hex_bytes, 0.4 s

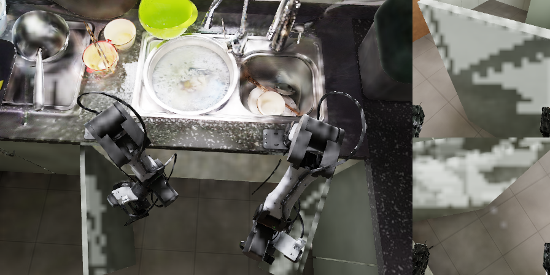R 228 1019 -11, 38 85 -36, -58 -9 -81, 94. L -287 1025 97, -67 45 -59, -63 7 78, 93. Camera 981, 0 94 33, 100 0 0

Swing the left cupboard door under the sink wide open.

8037FE7FB7FC8088050017FC8038057F97F77F9004
